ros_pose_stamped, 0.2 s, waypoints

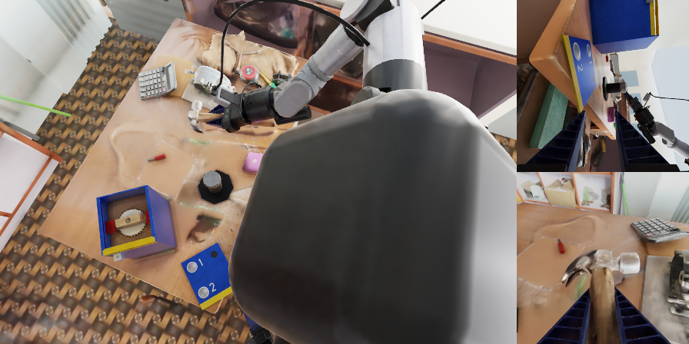R 405 -369 82, 86 19 -47, 21 -98 -1, 30. L 152 111 45, 79 -61 -12, 1 -17 98, 41. Camera 131 17 889, 9 -31 -95, -96 -29 0
right_pose: {position: {x: 0.4054, y: -0.3690, z: 0.0821}, orientation: {x: -0.852, y: -0.091, z: -0.512, w: 0.058}}
right_gripper: {position: 0.0296}
left_pose: {position: {x: 0.1517, y: 0.1109, z: 0.0452}, orientation: {x: 0.690, y: 0.287, z: 0.331, w: 0.576}}
left_gripper: {position: 0.0409}

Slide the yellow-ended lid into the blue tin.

right_gripper: {position: 0.0000}
left_pose: {position: {x: 0.1482, y: 0.1132, z: 0.0349}, orientation: {x: 0.678, y: 0.307, z: 0.326, w: 0.582}}
left_gripper: {position: 0.0400}
